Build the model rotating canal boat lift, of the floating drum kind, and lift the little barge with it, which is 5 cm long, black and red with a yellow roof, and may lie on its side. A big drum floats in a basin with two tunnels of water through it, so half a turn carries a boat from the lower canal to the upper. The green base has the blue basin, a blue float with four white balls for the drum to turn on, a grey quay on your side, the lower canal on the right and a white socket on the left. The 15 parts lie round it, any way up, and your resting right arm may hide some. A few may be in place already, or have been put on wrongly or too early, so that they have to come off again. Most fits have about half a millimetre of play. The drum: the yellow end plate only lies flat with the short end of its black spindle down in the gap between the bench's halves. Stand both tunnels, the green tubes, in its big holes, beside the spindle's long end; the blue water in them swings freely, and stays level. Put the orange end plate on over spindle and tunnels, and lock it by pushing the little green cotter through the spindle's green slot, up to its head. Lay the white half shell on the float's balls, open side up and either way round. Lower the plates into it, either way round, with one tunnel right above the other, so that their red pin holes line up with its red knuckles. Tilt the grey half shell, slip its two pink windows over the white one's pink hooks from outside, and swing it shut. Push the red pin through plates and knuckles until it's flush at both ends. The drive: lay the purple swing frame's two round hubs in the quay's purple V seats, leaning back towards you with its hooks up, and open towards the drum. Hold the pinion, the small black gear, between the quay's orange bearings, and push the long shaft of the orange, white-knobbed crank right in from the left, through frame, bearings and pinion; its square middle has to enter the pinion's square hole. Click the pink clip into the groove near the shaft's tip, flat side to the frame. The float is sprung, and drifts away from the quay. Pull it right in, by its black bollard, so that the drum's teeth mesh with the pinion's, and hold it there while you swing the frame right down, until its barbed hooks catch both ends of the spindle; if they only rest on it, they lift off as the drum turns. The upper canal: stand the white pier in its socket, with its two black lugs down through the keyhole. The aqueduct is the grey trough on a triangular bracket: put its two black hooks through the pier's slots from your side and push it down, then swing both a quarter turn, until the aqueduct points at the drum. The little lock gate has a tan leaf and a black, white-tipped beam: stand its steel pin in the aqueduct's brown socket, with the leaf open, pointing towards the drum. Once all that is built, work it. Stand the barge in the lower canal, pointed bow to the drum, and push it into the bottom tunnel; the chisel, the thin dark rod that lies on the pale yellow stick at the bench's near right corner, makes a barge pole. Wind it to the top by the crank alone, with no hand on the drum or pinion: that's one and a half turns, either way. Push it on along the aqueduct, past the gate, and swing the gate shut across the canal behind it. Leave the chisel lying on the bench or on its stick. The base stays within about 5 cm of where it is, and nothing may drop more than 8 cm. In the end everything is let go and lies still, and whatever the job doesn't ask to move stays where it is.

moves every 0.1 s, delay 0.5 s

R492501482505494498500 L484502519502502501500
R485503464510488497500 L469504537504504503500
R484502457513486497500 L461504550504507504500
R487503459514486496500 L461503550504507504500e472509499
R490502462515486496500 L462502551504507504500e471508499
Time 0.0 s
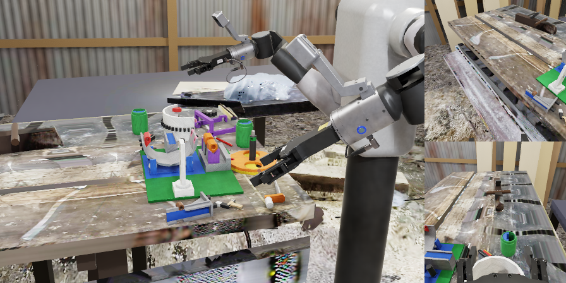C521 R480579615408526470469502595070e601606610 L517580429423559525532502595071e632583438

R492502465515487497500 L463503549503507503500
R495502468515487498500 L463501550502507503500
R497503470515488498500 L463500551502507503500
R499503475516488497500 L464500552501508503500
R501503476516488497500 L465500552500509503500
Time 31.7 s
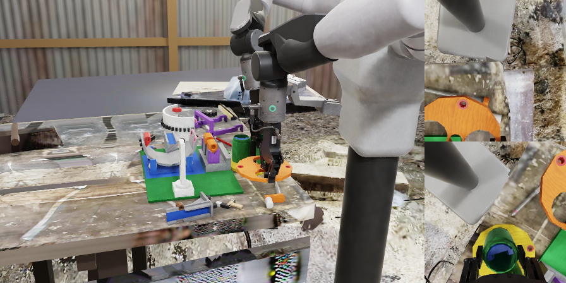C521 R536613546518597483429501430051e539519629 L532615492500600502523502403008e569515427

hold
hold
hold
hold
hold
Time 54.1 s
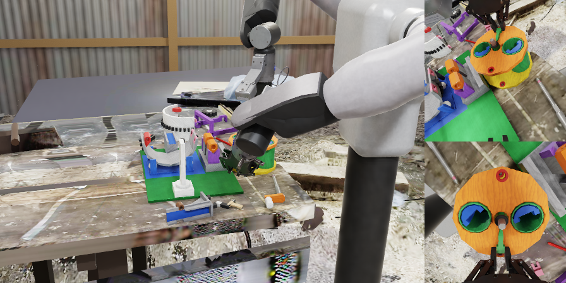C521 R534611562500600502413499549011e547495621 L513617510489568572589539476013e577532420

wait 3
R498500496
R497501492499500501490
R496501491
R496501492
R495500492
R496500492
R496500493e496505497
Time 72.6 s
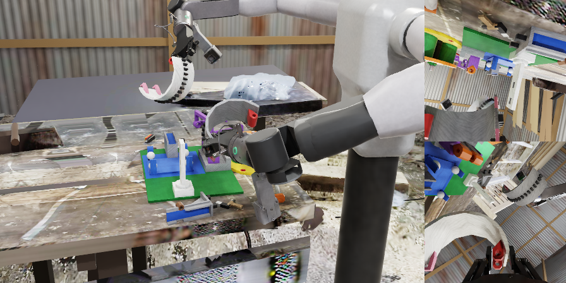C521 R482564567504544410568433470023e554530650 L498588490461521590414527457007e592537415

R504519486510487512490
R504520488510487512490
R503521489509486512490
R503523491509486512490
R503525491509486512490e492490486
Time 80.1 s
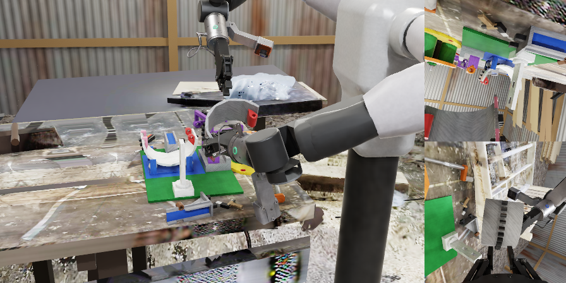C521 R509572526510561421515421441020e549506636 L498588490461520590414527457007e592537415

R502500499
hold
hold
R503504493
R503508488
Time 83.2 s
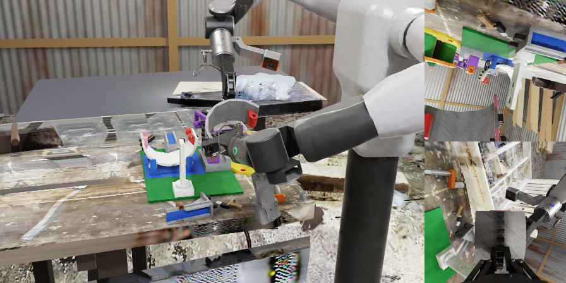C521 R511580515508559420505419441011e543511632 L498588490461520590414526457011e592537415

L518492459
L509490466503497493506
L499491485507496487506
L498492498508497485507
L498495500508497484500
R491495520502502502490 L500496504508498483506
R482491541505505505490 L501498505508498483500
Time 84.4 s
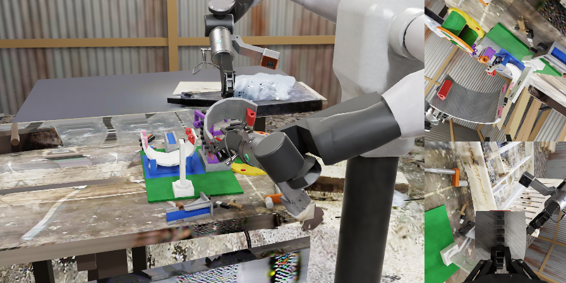C521 R509579520506561421505421439010e546511634 L503583480462518591430559459024e597536414

R476499552505507506490 L510509516506498482500e503505500
R476502552505507506490e520517520 L511508517506498482506
R477505552505506506490e518519518 L511510517506498481500
R477510550504506505490 L512510518506498481506
R478513550504506505490 L514513518505498481500
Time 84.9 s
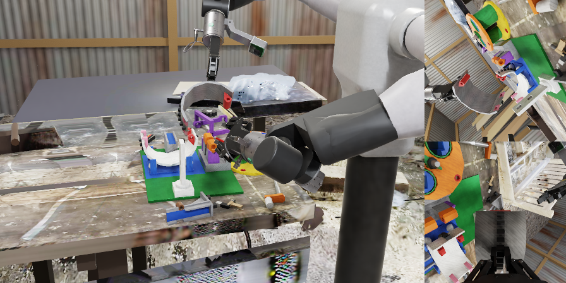C521 R498576546491569428507428430010e558513648 L505584485463517591455583466031e597536414

R482512540503505504490 L515513520504499481505
R487511531502504502490 L515513519504498481500
R490510525502503502490 L515513520504498482505
R491510524502503502490 L516514520504498482500
R492510522502503502490 L516515520504497481506
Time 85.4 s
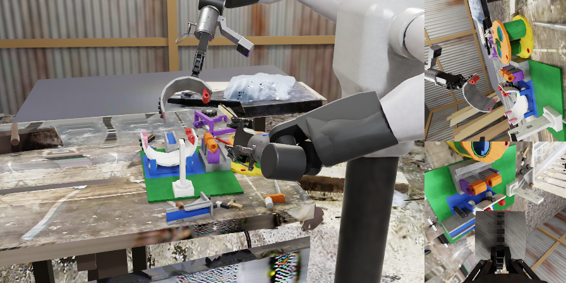C521 R486578572476574437507437423010e567519656 L510588493465519592487596475039e598538414

R491510522502503502490 L516515521504497481500
R492509519502502502490 L516514521504498481506
R493508517502502501490e503509503 L516514521504497481500
R496506512e502508502 L516514520503497481505e500506500
R497505510500502501490 L517515520503497481500e500507500
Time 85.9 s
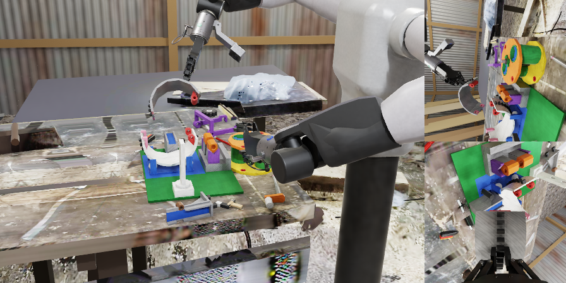C521 R479583587468576443505441419010e570522659 L516594502467523591521596483046e598538414

R498504506 L515513519503496482505
R499502504 L516514519503496481500
L515513518503496481506
L515513517503496482500
L515512517503496482506
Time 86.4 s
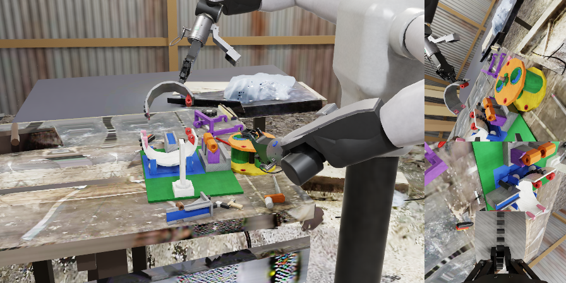C521 R476587595464577446504444417011e572525660 L523601512470528591553584492054e597539414

L515512516503496481500
L514512515503495482505
L513511515503495482500
L514510514503495481500
L512509513503495482500
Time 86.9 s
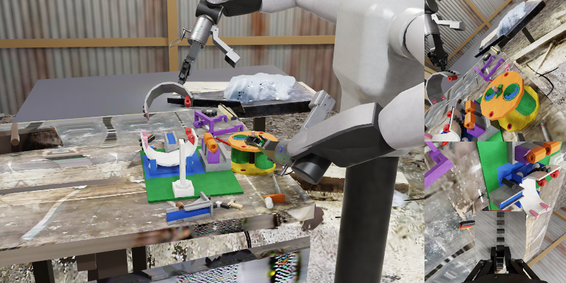C521 R475588597463576447504444417011e572526661 L529607520471533590579562502061e595541415

L511509512503494482500
L510509511503494482500e499508501
L509507509502496486500e501508501
L506504506502497489500
L504502505502497492500
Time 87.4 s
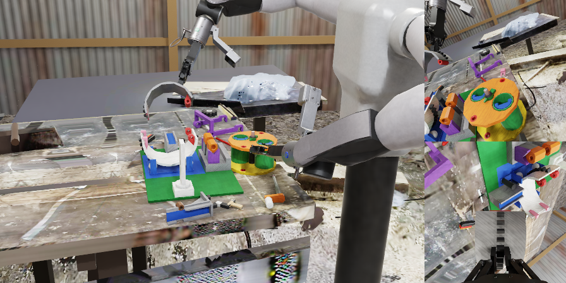C521 R475588597463576447504444417011e572526661 L534612526473537589594532515066e593543415

L503502504501498494500
L503501503501499496500
L502501502501500497500
L501501502
hold
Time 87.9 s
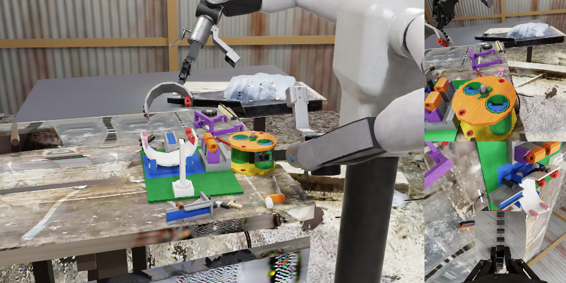C521 R475588597463576447504444417011e572526661 L538616530475540588597506525066e592545416

hold
hold
hold
hold
hold
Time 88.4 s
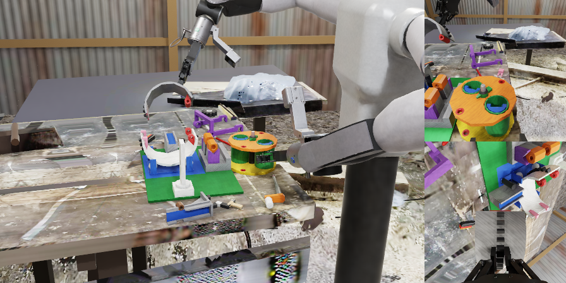C521 R475588597463576447504444417011e572526661 L538616531476540588596500526066e591546416

L499502505
L498505510
L497506513
L497506513
L498503508
L498503507
L497504508
L497504510
L498504509
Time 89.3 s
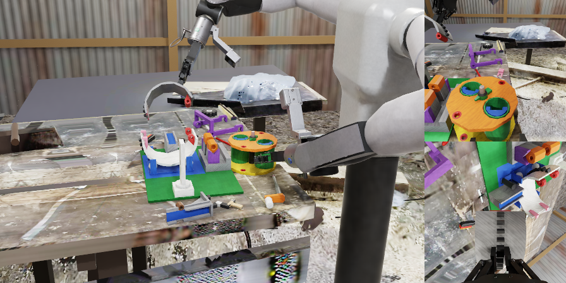C521 R475588597463576447504444417011e572526661 L537618535476541588597500526066e587548417

L498504507
L498503506
L498502505
L498502505
L498502505
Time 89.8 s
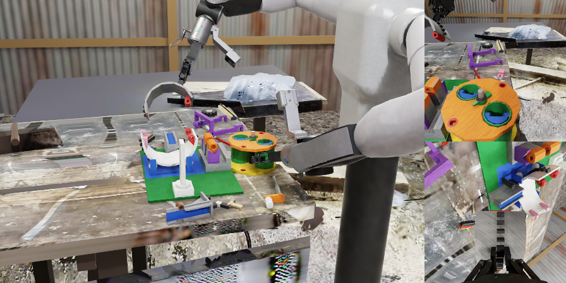C521 R475588597463576447504444417011e572526661 L536620539476541588597500526066e583551419

L498502504
L498502504
L498502504
L499502504
L499502504
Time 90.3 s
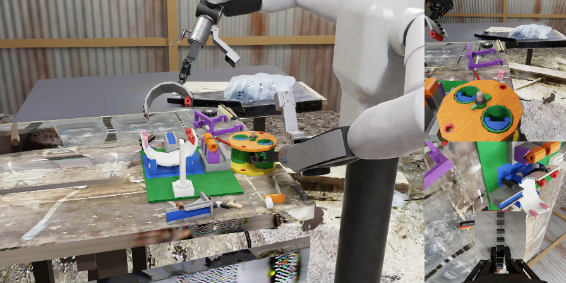C521 R475588597463576447504444417011e572526661 L536621542476541588597500526066e580553421

L498502504
L498502504
L498502504
L499502504
L498502504e501506502
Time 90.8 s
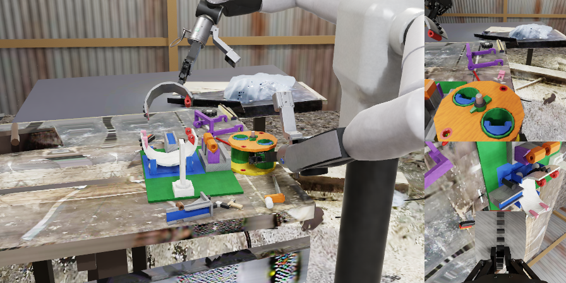C521 R475588597463576447504444417011e572526661 L535622544476541588597500526066e578554422

L499501503e502505501
L500500502500500500460
L500500501499500500460
L500500500500500500460
L500500500500500500460
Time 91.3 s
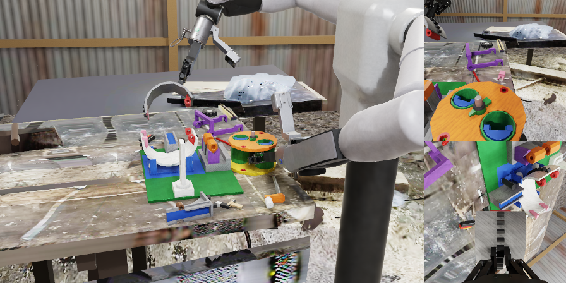C521 R475588597463576447504444417011e572526661 L534623546476541588597500526066e577556424

L499500500500500500460
L499499500500500501460
hold
hold
hold
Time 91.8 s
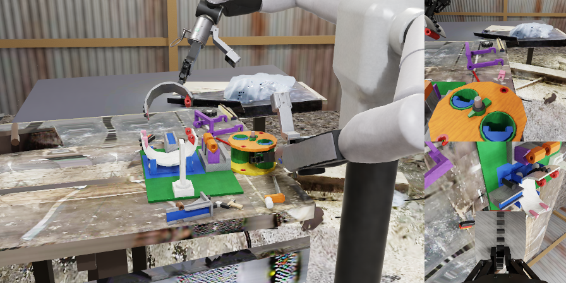C521 R475588597463576447504444417011e572526661 L534624547476541588597500526051e577557424

hold
L501488500
L503476500
L504467502
L503465502
L502474502497506506490
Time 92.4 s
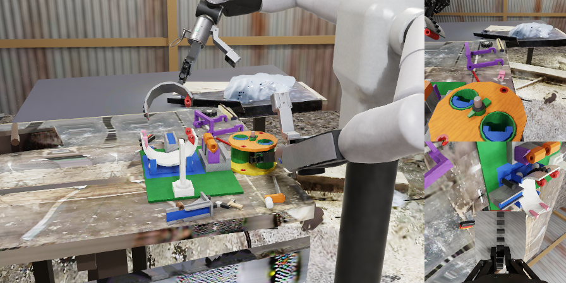C521 R475588597463576447504444417011e572526661 L534624547476541588597500526051e577556424

L500483501494511511490
L496487500492513513490e497494500
L495487500492513512490
L493486501492512512490
L492486502492513513490
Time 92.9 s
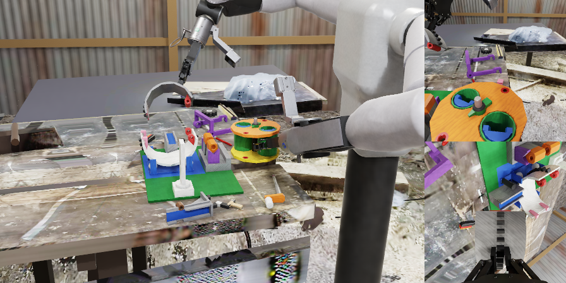C521 R475588597463576447504444417011e572526661 L536614547477542588597501525051e579552421

L491485502492513514490
L490485501492513513490
L489485501492513513490
L487485501492513513490
L486485501492513513490
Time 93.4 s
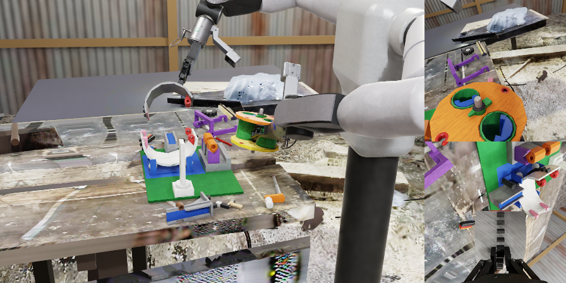C521 R475588597463576447504444417011e572526661 L536609547486551585598521503051e578549421

L486485501492513513490e486494508
L485484501492514513490e486494508
L484484502493513513490
L483484502493513513490
L483484501492513513490
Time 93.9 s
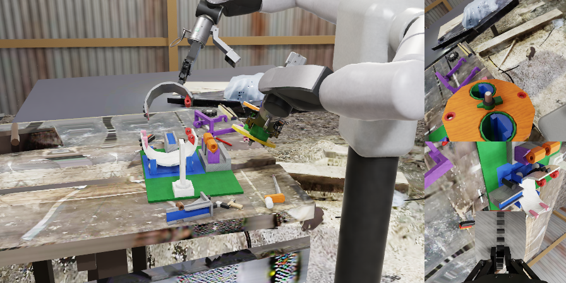C521 R475588597463576447504444417011e572526661 L532604547494562578587541473051e571543424

L482484501492513513490
L481484501492513513490
L481484501492513513490
L480484501492513513490
L480484501492513513490
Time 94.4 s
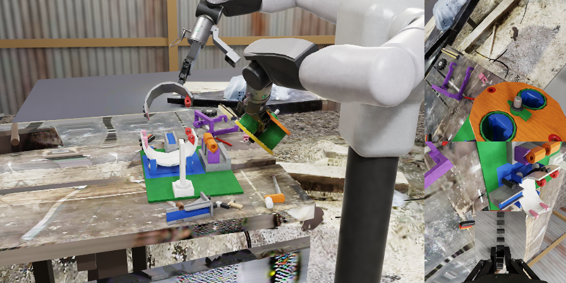C521 R475588597463576447504444417011e572526661 L525598546497572569567553447051e563539428

L480485501491513513490
L480485501491513513490e487491515
L480484502492513512490e488491515
L480484502493513512490
L479485501492513513490
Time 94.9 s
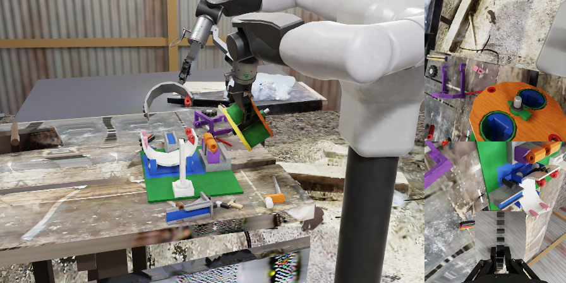C521 R475588597463576447504444417011e572526661 L517592546496581558539555426051e556532435

L479486501492512513490
L479486501492512512490
L487490501495507507490
L495494501499502503490
L499498501
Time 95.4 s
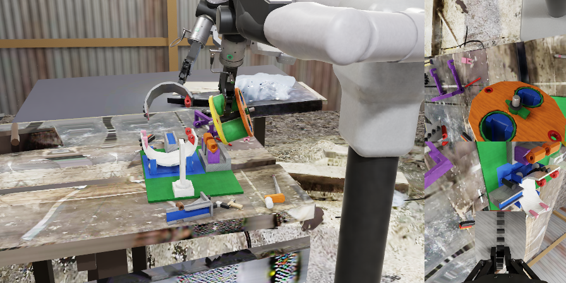C521 R475588597463576447504444417011e572526661 L507586546490588546508547412051e550526442

L500498501
hold
hold
hold
hold
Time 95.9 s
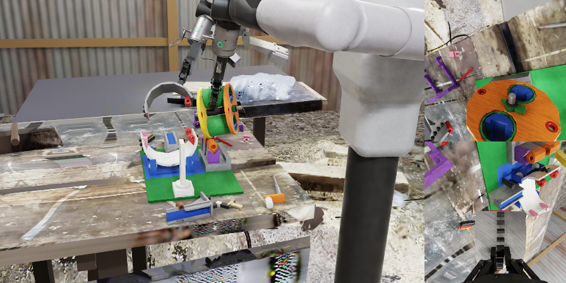C521 R475588597463576447504444417011e572526661 L501583546484590540491539409051e547523447

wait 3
L492496499496505505490
L484492499492511510490
L480490500491513512490
L481490501491513512490
L481491501492513512490
L482491501492513512490
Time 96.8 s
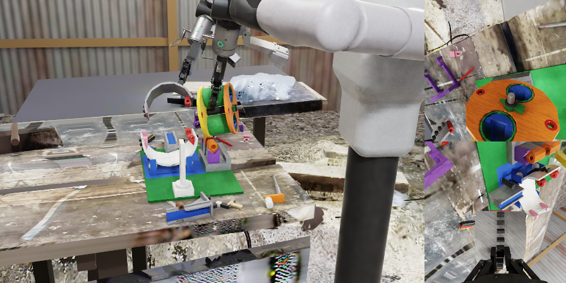C521 R475588597463576447504444417011e572526661 L501582546483590540488539408051e547522447

L482492501491512512490e497490511
L483491502491513512490e497492511
L483493500491513512490
L484494500492512512490
L486496501492513511490
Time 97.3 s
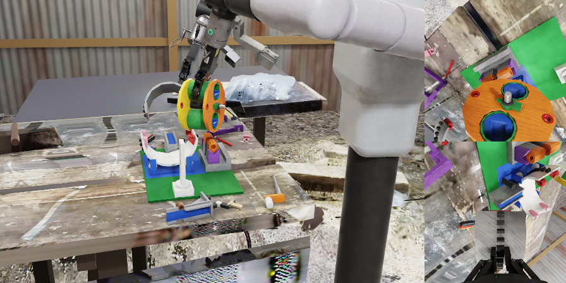C521 R475588597463576447504444417011e572526661 L491578545472591531461519410051e545519453

L487497501491513511490
L487498502492513511490e499497504
L488498502492513511490e501493503
L489499499490513512490
L490499500491513512490
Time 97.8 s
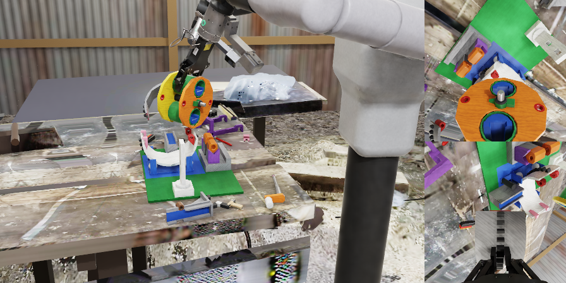C521 R475588597463576447504444417011e572526661 L482574545458587526439494421051e543517457

L492502501492513511490
L492502500492512512490e506481501
L493504499491512512490e508474502
L491501496489513513490
L493503499490513512490
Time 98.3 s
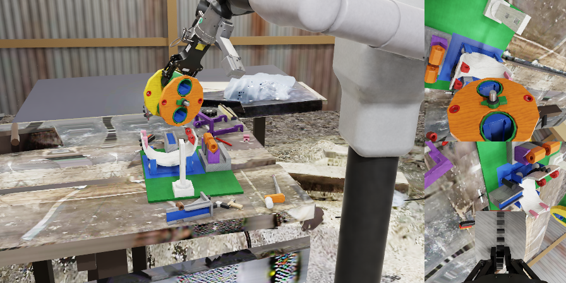C521 R475588597463576447504444417011e572526661 L475572545446580524427468440051e543516458

L495504499491512512490
L497505499491513512490
L498506499491513512490e505488499
L499514498494507507490e501496501
L499520498498502503490
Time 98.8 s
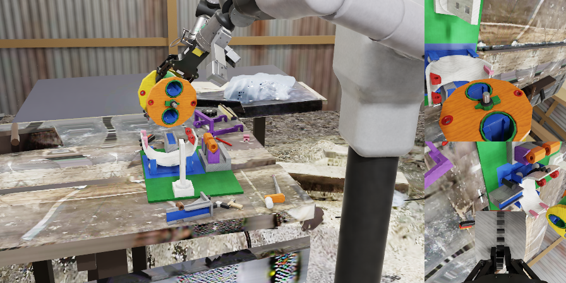C521 R475588597463576447504444417011e572526661 L471573545435571527424445464051e545510458

L499519500
L500517500
L499511500
L499509501
L499506501
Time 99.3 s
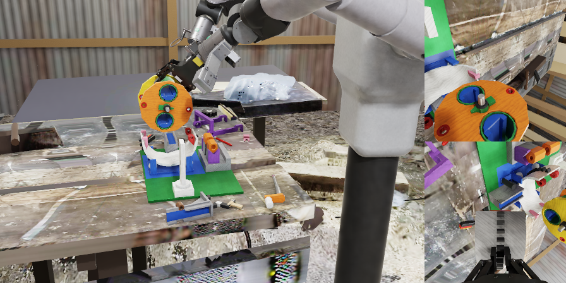C521 R475588597463576447504444417011e572526661 L470577545429563531431429485051e546508457

L499505501
L498502500
hold
hold
hold
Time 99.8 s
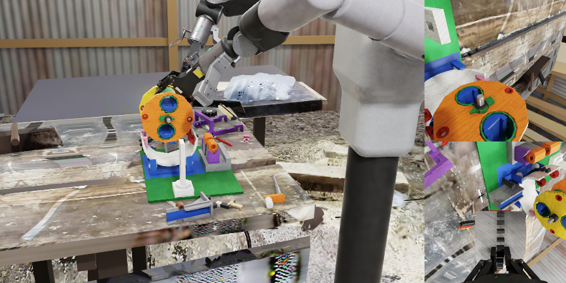C521 R475588597463576447504444417011e572526661 L470584545429563531431430485051e545511458

hold
hold
hold
hold
hold
hold
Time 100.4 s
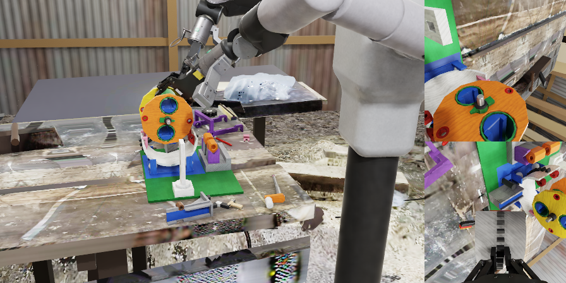C521 R475588597463576447504444417011e572526661 L470584545429563531431429485051e544511458

L501501500501500493490
L501502500502500485490
L497499500502499490490
L495498500
L500503501
L501504501500500499490
L501504500
L501505500
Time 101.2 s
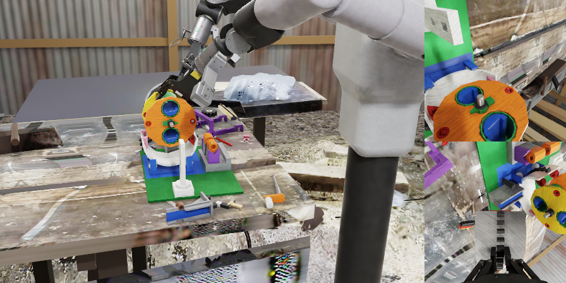C521 R475588597463576447504444417011e572526661 L471586545437571532423438485051e545510459

L501505500
L501505500
L500504500
L501505500
L500505500
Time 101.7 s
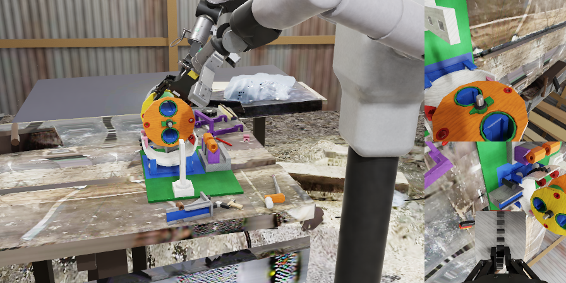C521 R475588597463576447504444417011e572526661 L470587545438571532422439484051e544510459

L501505500
L501503500
hold
hold
hold
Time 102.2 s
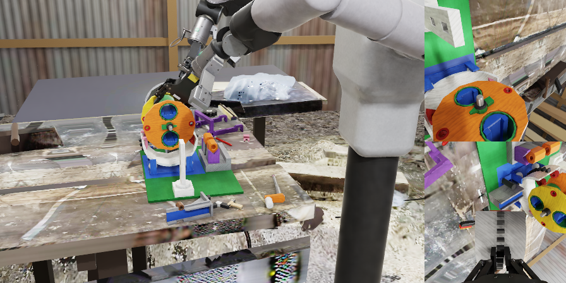C521 R475588597463576447504444417011e572526661 L470589545438572532422439484051e544512459

L501504500
L501508500
L501508500500500501490
L500507500
L500507501
L500506500
L500505500
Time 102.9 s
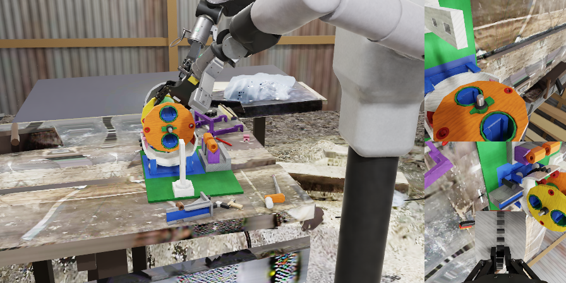C521 R475588597463576447504444417011e572526661 L470591545438572532422439484051e543512460

L499504500
L499504500
L499504500
L499505500
L500504500
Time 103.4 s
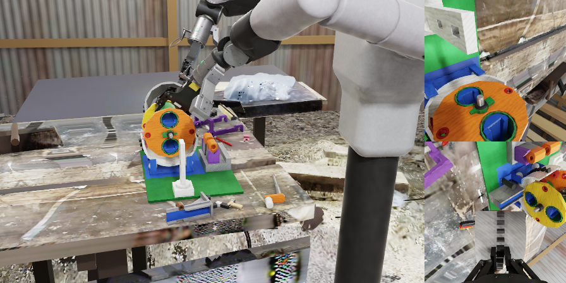C521 R475588597463576447504444417011e572526661 L470594546437571532423439484051e543514460

L500504500
L499504500
L499505500
L499504500
L499504500
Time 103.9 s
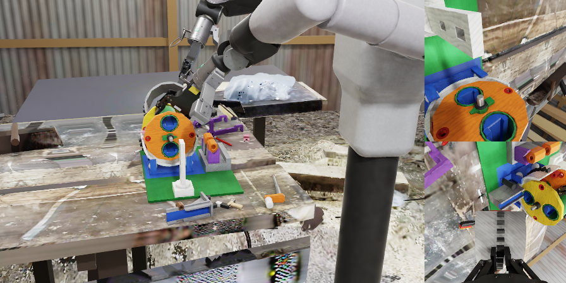C521 R475588597463576447504444417011e572526661 L470596546437571532423439484051e542516460

L499502500
hold
hold
hold
L500500499501500499514
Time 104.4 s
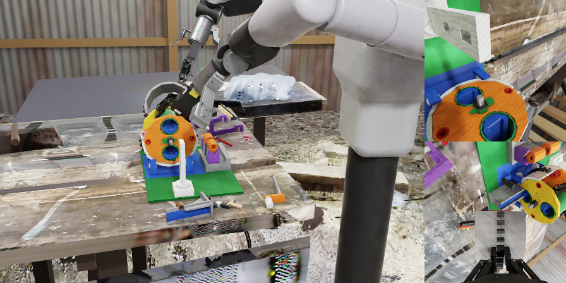C521 R475588597463576447504444417011e572526661 L470599546437571532422439484051e542517460

L500500499501500499506
L499500499500500500505
hold
hold
hold
L509493496
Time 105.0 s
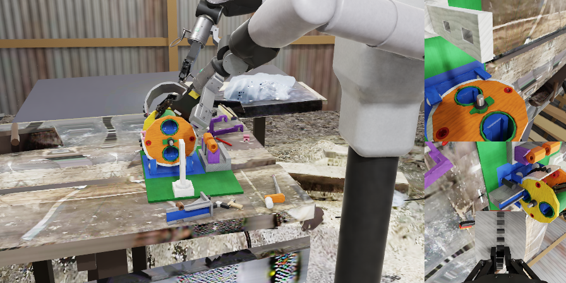C521 R475588597463576447504444417011e572526661 L470599546438571532422439484055e542517460

L516485493
L518479491
L517478490
R497488481506498500490 L516476490507505499500
R495476462512497500490 L516475490513510498500
R492468447513495501490 L514478483515511497500
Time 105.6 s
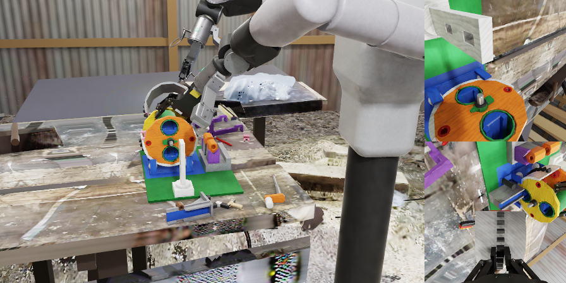C521 R475588597463576447504444417011e572526660 L472597545438571532422439484057e543516458

R490469448512495501490 L515481481515512497500
R489473448512495501490 L514484478515512498500
R488474448513495501490 L515487477515511498500
R489479446514495501490e464479450 L515492475515511497500
R488483445514495502490e465484445 L515495475516511496500
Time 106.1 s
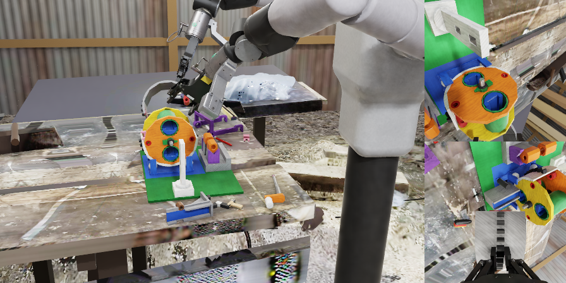C521 R474583588465582454504452412011e566520656 L480586541443567547419443485057e552512445

R494497443515494500490 L513499473516511496500
R497506447517494500490 L513501474515511497500
R504515464515495500490 L510504478512508497500
R508521481512496500490 L508504483509506497500
R509522492510497500490 L506503488507505498500
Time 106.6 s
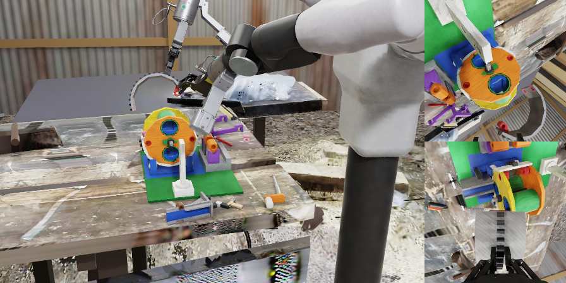C521 R468571563468590471511473404011e549507635 L489578533461552576414449490057e566518429

R509520492509498500490 L504503490505504499500e502512497
R510516496506499501490 L503503493504503499500
R512513500502499502490 L502501496503501499500
R510509503 L501501498
R508506503500500501490
